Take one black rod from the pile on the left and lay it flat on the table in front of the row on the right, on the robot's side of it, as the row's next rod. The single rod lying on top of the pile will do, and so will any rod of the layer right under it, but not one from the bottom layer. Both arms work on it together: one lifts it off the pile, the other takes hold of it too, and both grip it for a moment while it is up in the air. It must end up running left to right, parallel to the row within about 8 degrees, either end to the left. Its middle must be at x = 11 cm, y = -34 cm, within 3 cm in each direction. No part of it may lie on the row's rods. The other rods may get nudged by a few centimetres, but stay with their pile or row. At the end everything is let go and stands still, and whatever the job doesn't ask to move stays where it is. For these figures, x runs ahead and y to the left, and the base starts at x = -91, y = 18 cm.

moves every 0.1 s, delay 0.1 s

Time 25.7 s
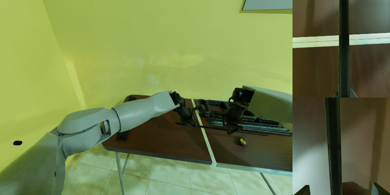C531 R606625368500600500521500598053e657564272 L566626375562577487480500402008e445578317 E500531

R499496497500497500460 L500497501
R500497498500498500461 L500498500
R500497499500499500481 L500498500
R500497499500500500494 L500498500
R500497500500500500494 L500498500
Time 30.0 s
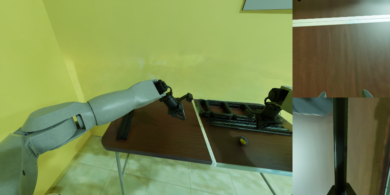C531 R657629373500600500520500598008e661565265 L547610375563576487480500402030e427572315 E500531

R525509510 L487498501
R526512512 L488498500
R522511512 L490497499
R514515508 L492497499
R508518507 L493498500
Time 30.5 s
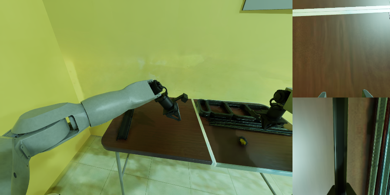C531 R670634378501600500520500598008e657567271 L541610375563577487481499402030e423572313 E500531

R505519506 L495498500
R504516505 L496498500
R502508503 L497498500
R500506502 L498498499
R499507501501501501493 L498499500
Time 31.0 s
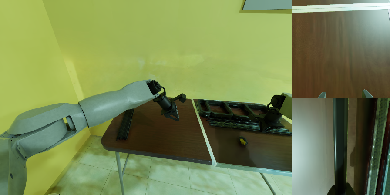C531 R673643380501600499520501598008e654571275 L539610374563577487481499402030e421572313 E500531

R500507502 L498499500
R500506501 L497498500
R500505500 L498498500
R499504501 L499498500
R499504502
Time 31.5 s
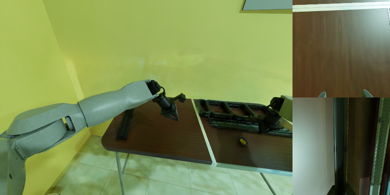C531 R673646380501600500521500598008e654572275 L539610374563577487481499402030e421572312 E500531

R499504501
R498502501
hold
R499499501
R499499501
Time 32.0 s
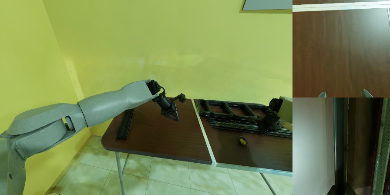C531 R673648380501600500521500598008e654573275 L539610374563577487481499402030e421572312 E500531

R499498501
R499498501
R500498501
R499498501
R499498500
R500498500
R500498500
R500498500
R500498500
R499498500500500500514
R499498500500500500513
R500498500500500500511
R500498500
R500498500
R500498500
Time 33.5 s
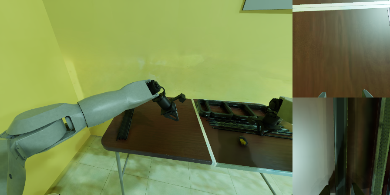C531 R673648380500600500521500598019e654572275 L539610374563577487481499402030e421572312 E500531

R500498500
R500491500
R500485500
R500471498
R500458498
R502450494
R502448491
R500451484
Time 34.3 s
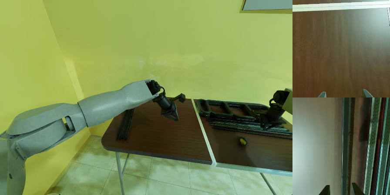C531 R670633379499600500520500598019e657567272 L539610374563577487481499402030e421572312 E500531

R500453481
R501471487
R503488495
R503498498
hold
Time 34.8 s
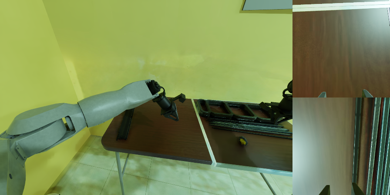C531 R671618373499600501521499598019e661562265 L539610374563577487481499402030e421572312 E500531

hold
hold
hold
hold
hold
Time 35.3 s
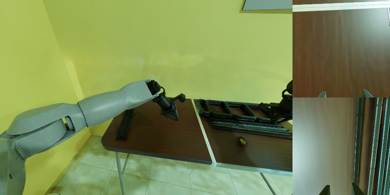C531 R671618373499600501521499598019e661562265 L539610374563577487481499402030e421572312 E500531

hold
hold
hold
R500498500
R500498500
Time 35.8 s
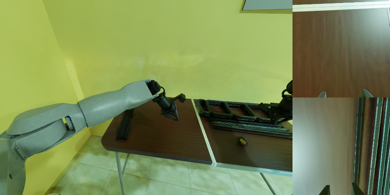C531 R671618373499600501521499598019e661562265 L539610374563577487481499402030e421572312 E500531

R500498500
R500498500
R500498500
R500498500
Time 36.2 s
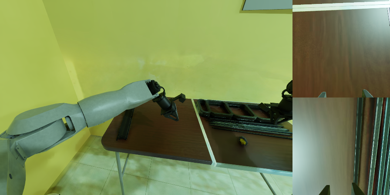C531 R671618373499600501521499598019e661562265 L539610374563577487481499402030e421572312 E500531

R500498500
done
